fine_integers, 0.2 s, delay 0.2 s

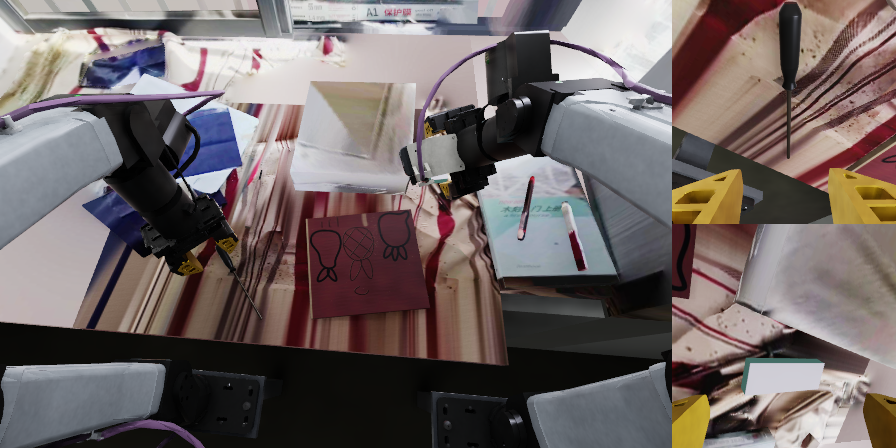R 390 -130 104, 37 32 -87, 81 35 47, 76. L 201 217 97, -20 -16 -97, 64 -77 0, 40. Camera 54 -5 571, 41 7 -91, 8 -100 -4
39018,-12977,10447,15477,24590,7287,7602,20148,21698,9659,28521,10350,-3742,3967

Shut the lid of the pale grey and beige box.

36987,-17435,11193,18140,23517,7829,7668,20133,21691,9642,28518,10351,-3754,4028
